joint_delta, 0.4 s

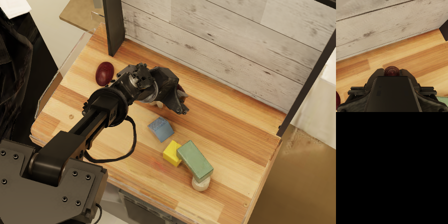R joints 12 6 41 -49 23 74, 324 19 76, 51 -21 -83, -35 -94 3, 25. Camera 6 -139 864, 33 17 -93, 47 -88 0

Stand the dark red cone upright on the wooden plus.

R538508520458446498490
